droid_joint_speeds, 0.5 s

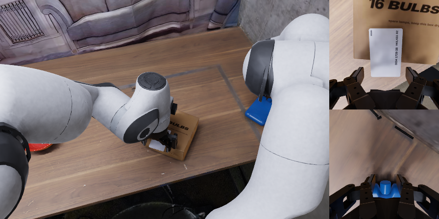R joints -26 40 -13 -107 11 150 -32, 509 -667 28, 4 -9 -99, -85 -53 2, 40. L joints -12 22 -31 -127 19 145 -67, 391 -133 98, 0 -1 -100, -57 -82 1, 75. Camera -16 -42 889, 56 -17 -81, -28 -96 0

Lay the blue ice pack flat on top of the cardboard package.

[-0.02, 0.00, 0.02, 0.03, 0.00, -0.15, 0.00, 0.53, 0.00, 0.00, 0.00, 0.00, 0.00, 0.00, 0.00, 0.12]
